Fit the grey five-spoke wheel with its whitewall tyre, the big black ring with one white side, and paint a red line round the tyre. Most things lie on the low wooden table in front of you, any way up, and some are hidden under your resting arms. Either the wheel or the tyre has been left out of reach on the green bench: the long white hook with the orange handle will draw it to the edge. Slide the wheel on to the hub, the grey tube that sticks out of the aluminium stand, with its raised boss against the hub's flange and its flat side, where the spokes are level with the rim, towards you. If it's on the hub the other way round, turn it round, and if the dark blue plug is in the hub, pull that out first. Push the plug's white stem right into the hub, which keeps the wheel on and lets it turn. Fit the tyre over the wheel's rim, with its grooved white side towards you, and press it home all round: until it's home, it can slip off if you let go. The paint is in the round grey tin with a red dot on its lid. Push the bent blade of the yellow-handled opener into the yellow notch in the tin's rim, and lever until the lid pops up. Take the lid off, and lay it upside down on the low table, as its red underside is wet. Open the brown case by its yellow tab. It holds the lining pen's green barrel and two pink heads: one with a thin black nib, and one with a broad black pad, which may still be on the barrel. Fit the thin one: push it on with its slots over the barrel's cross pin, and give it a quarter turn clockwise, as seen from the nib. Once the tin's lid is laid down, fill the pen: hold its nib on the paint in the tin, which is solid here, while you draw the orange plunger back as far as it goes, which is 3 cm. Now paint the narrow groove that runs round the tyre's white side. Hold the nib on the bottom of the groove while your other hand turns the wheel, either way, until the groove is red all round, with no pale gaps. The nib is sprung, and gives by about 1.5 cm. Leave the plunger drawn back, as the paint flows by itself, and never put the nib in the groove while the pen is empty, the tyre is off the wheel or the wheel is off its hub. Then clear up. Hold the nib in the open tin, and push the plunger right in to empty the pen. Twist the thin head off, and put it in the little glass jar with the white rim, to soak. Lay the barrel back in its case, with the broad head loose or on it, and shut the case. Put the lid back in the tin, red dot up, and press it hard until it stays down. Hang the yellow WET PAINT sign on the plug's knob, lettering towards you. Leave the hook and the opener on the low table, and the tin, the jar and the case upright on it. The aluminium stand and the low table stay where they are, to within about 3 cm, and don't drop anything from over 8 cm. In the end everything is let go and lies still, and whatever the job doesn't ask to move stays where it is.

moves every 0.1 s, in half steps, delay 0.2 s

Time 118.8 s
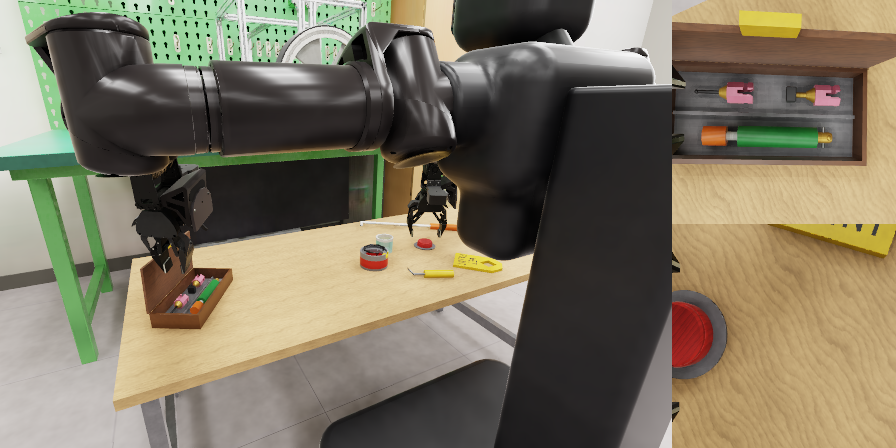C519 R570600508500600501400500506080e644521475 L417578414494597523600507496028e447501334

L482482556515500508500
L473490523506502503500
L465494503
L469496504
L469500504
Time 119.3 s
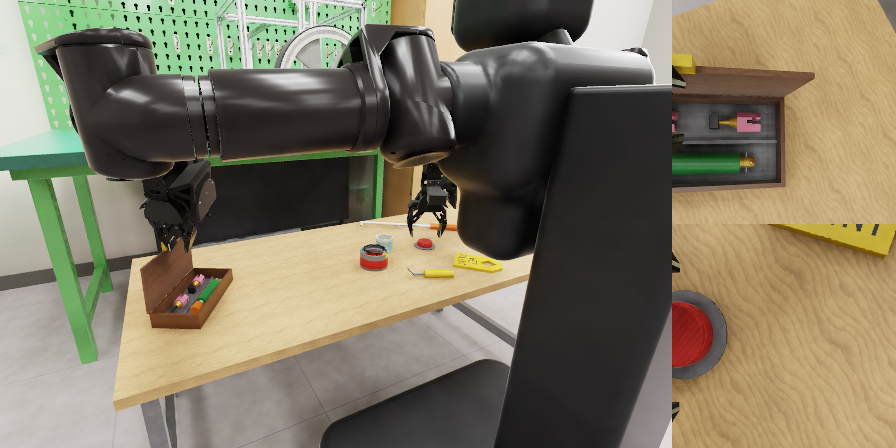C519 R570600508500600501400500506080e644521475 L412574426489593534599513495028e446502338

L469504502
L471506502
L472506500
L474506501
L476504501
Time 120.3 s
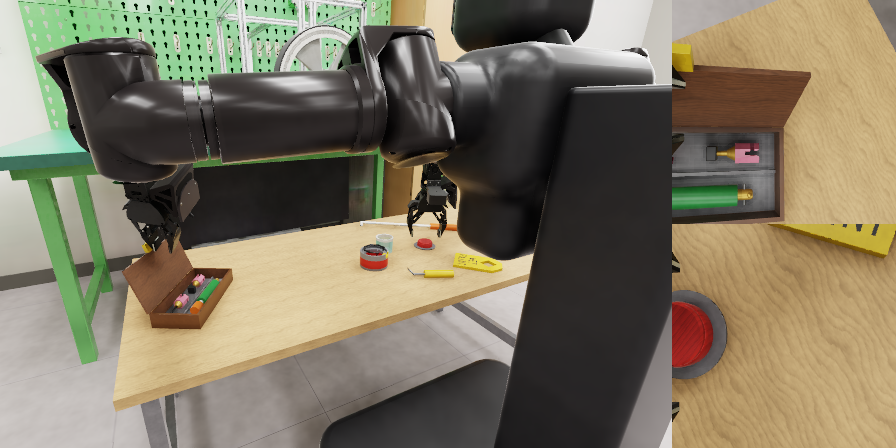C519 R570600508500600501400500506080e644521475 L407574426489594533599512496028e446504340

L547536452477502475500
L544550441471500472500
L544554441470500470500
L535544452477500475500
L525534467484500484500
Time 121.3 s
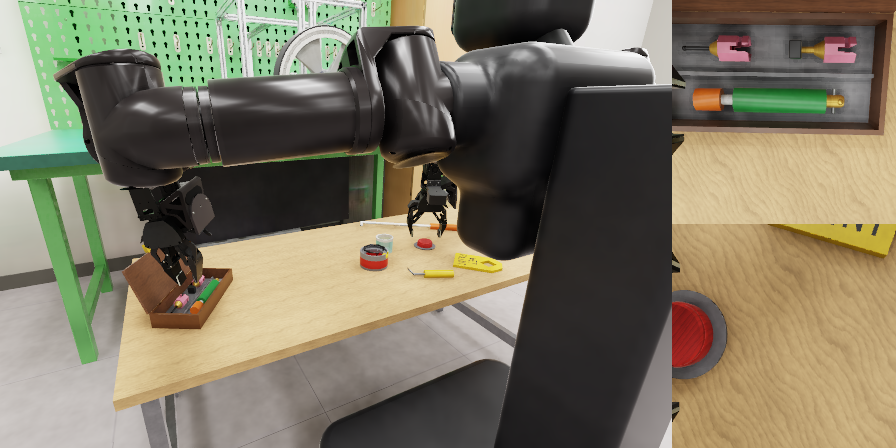C519 R570600508500600501400500506080e644521475 L423586410518598508598483496028e445507345

L498514512
L499526524
L498546546
L496558558
L500554542
L501544520
L501538504
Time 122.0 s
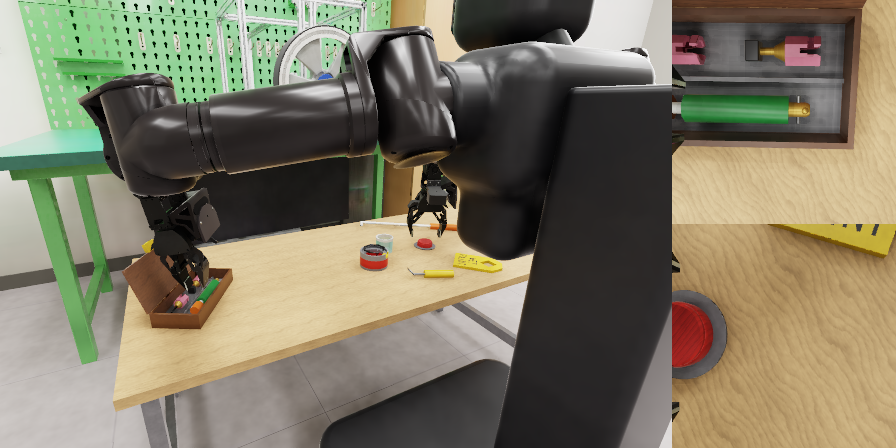C519 R570600508500600501400500506080e644521475 L422596420518598508598483495028e445512353

L506536503
L506532499
L506528501
L504516501500498500482
L502506502500498500482
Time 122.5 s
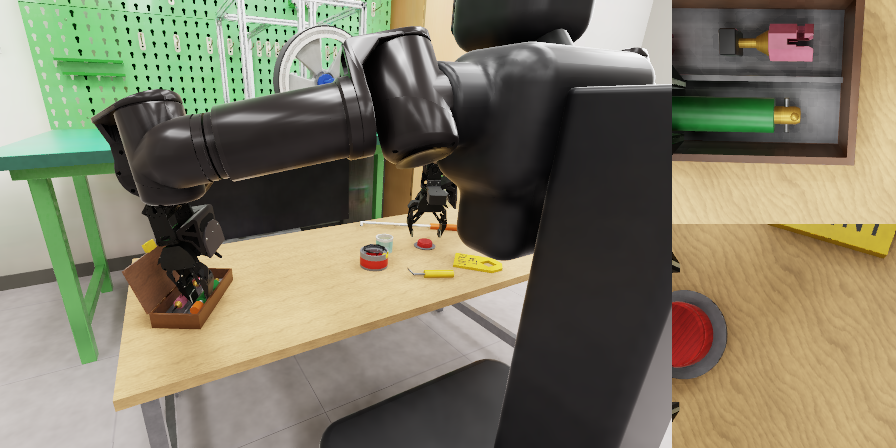C519 R570600508500600501400500506080e644521475 L423604421518598507598483496028e446515356

L500500502500500500488
L500500502500500500488
L500500502500500500488
hold
hold
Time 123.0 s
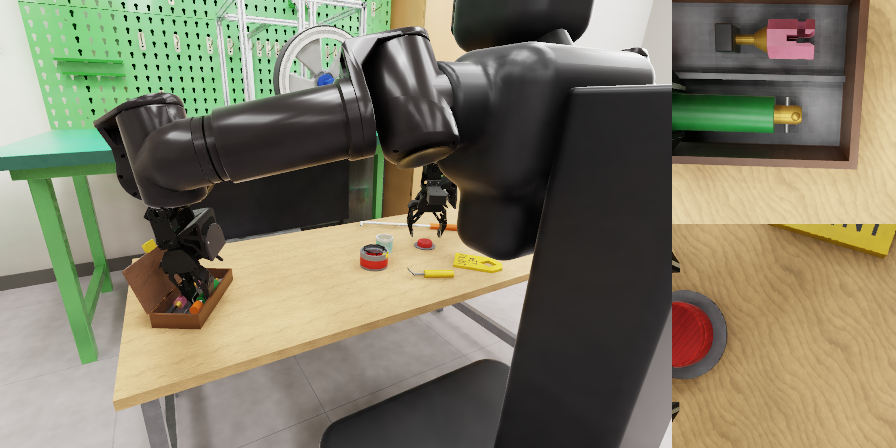C519 R570600508500600501400500506080e644521475 L423605421518598507598483497023e446515356

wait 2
L496478499
L494458501
L497438510508510503490
L506430515514520504490
L529440524525540509490
L550456535536558515490
L564464533538566515490
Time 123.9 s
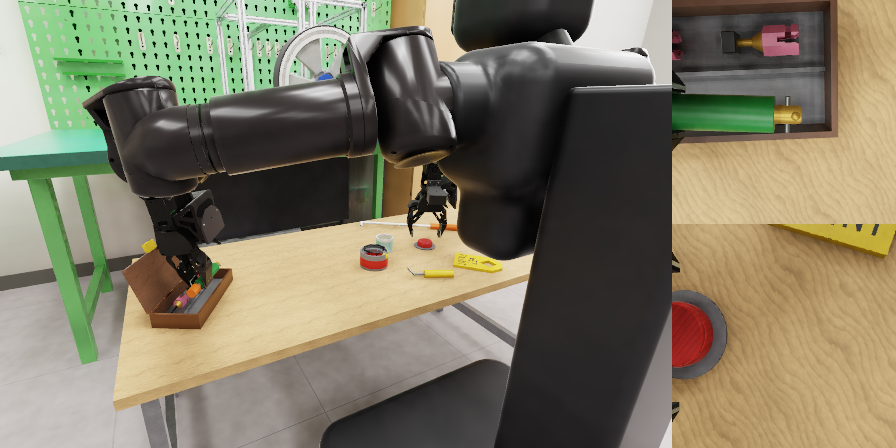C519 R570600508500600501400500506080e644521475 L424592424516598514597487481023e445510349

L567466529538566515490
L567468529538566515490
L567470527537564513490
L567470527536562515490
L565470529538562519490
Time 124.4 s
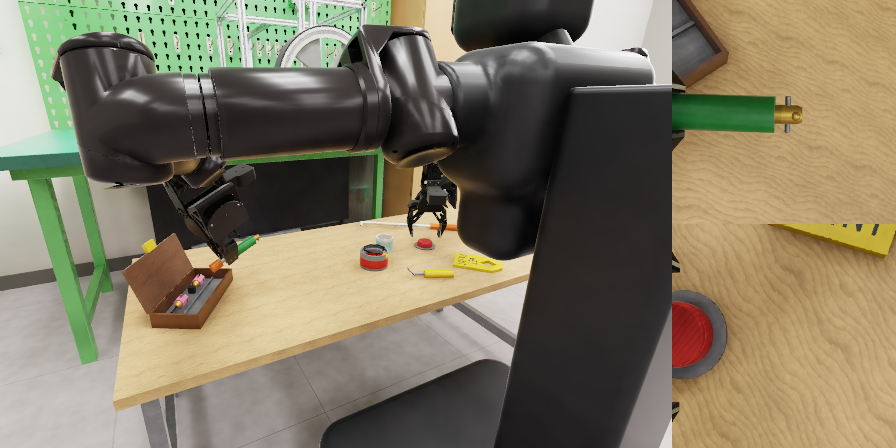C519 R570600508500600501400500506080e644521475 L440582434518590539569517429023e447504334

L565470529539560521490
L564468531539558525490
L565468529540554530490
L566466533544552532490
R489488490505490505463 L567468529544550532490
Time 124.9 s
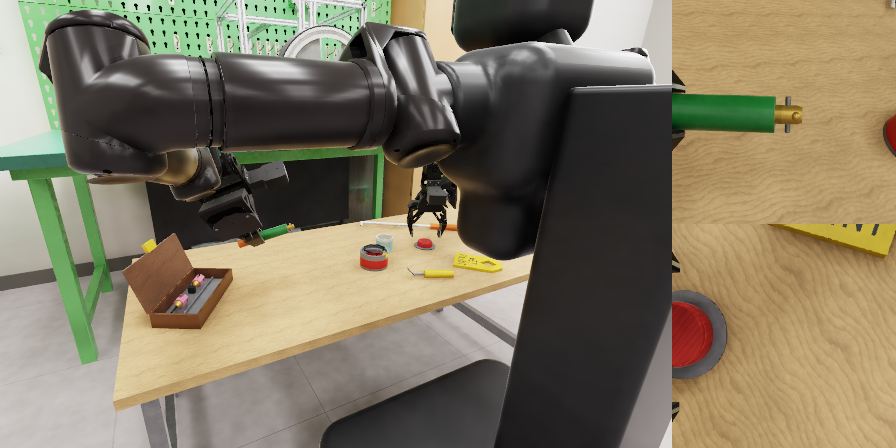C519 R570600508500600501400500506080e644520475 L455573443524577559516556419023e449501329

R476474483509480509463 L566466531544550532490
R450448465518458519472 L566464531544550534490
R433428457525444526490 L568464533544548534490
R424418447529436528500 L570460536546546536490
R424418447529436526500 L568460535548544537490
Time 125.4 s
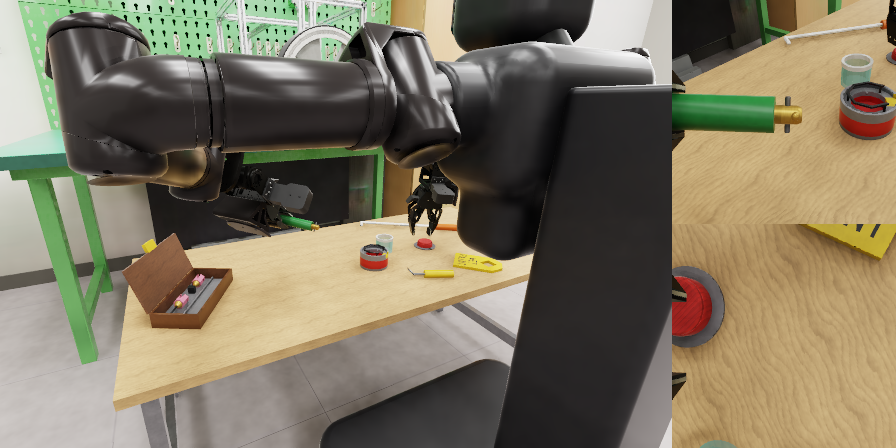C519 R561591502487599511403490480044e646518475 L471565452532559574462579453023e448502330

R425418445529438526500 L568458535549540539490
R424416447529438528500 L568458535551534541490
R426416448529436528500 L572458534553532541490
R428416448531436528500 L574462532553530543490
R427416446531438528500 L573466530553528543490
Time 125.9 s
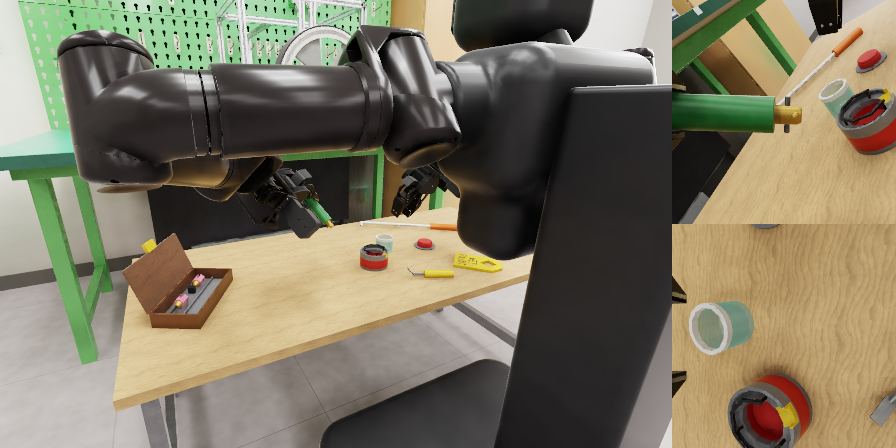C519 R542571489455587518434481427043e647513476 L486555462539537584424564508023e447506335

R427416444529438526500e477496509 L573466530553528541490
R427418446529438526500e472498510 L571468530551528541490
R426418448529440528500 L566468531551528541490
R447440459521454521500 L549476525540522532490
R464456471514468514500 L532484516526514520490e505534523
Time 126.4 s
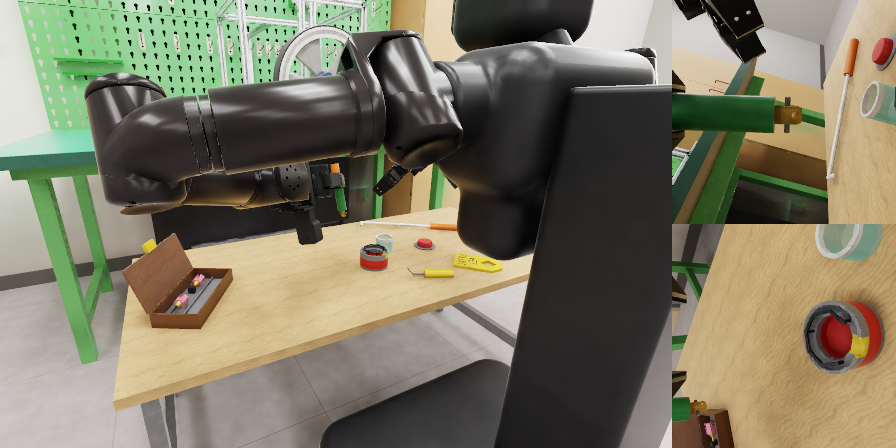C519 R523551476428569505488494401043e643510478 L503545470551513585414514549023e447513342

R483480488507486505500 L515494508511506510490e505522509
R495492495 L503496504
hold
hold
hold
